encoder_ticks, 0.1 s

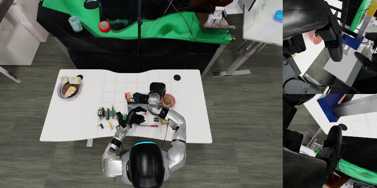R joints -67 -28 60 10 -73 66 68, 383 -107 235, 3 -18 -98, 100 -5 4, 54, tips -10 54 129, -3 119 127, -44 50 62. L joints -11 17 -31 9 -49 2 -13, 265 -20 203, -22 -82 53, -97 25 -1, 48, tips -16 -57 127, -17 -117 126, -52 -47 58. Camera 1 3 1077, 42 -2 -91, -8 -100 -2
1282,1728,2730,2161,1221,2804,2820,54,-10,54,129,-3,119,127,-44,50,62,1924,2237,1701,2155,1486,2074,1904,48,-16,-57,127,-17,-117,126,-52,-47,58

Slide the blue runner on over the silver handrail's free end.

1314,1736,2725,2166,1223,2811,2784,51,-10,55,129,-3,119,127,-44,50,62,1924,2237,1701,2155,1486,2074,1904,53,-16,-58,127,-17,-117,126,-52,-47,58
